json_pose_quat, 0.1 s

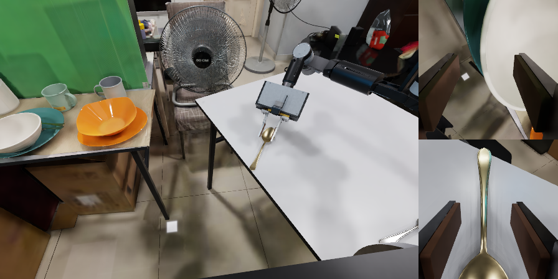R 558 -250 50, -61 46 -65, 60 80 0, 33. L 570 598 103, 39 -18 -90, 82 -38 43, 36. Base. Head -7 48. Camera 134 -8 521, 67 -8 -74, -12 -99 0
{"right": {"position": [0.558, -0.250, 0.050], "rotation": [0.397, -0.288, -0.861, -0.135], "gripper": 0.033}, "left": {"position": [0.570, 0.598, 0.103], "rotation": [0.186, 0.823, 0.524, 0.117], "gripper": 0.036}, "base": [0.000, 0.000, 0.000], "head": [-0.120, 0.835]}

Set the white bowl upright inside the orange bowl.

{"right": {"position": [0.553, -0.248, 0.031], "rotation": [0.400, -0.289, -0.859, -0.134], "gripper": 0.026}, "left": {"position": [0.575, 0.596, 0.086], "rotation": [0.184, 0.823, 0.525, 0.116], "gripper": 0.029}}
